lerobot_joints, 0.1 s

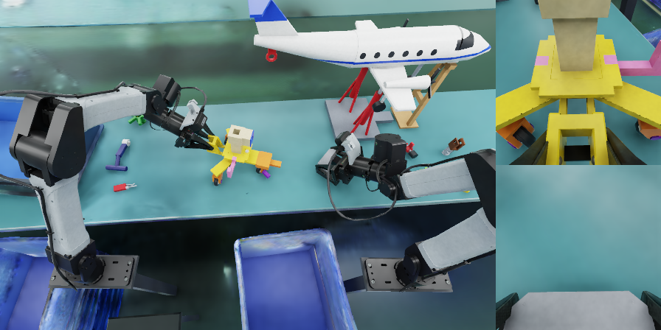R joints 13 95 23 36 -31 -21, 323 -237 37, 56 66 -50, 76 -64 0, 82. L joints -21 122 86 -43 59 77, 345 114 91, -21 -84 -50, -97 25 0, 32. Camera -85 -3 714, 49 1 -87, 1 -100 -1
{"right_j1.pos": 12.7, "right_j2.pos": 94.9, "right_j3.pos": 22.9, "right_j4.pos": 35.6, "right_j5.pos": -31.3, "right_j6.pos": -21.0, "right_grip.pos": 83, "left_j1.pos": -21.0, "left_j2.pos": 121.7, "left_j3.pos": 86.2, "left_j4.pos": -43.1, "left_j5.pos": 59.4, "left_j6.pos": 77.1, "left_grip.pos": 33}

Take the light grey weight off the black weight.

{"right_j1.pos": 12.6, "right_j2.pos": 91.4, "right_j3.pos": 23.8, "right_j4.pos": 30.1, "right_j5.pos": -31.6, "right_j6.pos": -20.8, "right_grip.pos": 72, "left_j1.pos": -21.0, "left_j2.pos": 121.7, "left_j3.pos": 86.2, "left_j4.pos": -43.1, "left_j5.pos": 59.4, "left_j6.pos": 77.1, "left_grip.pos": 20}
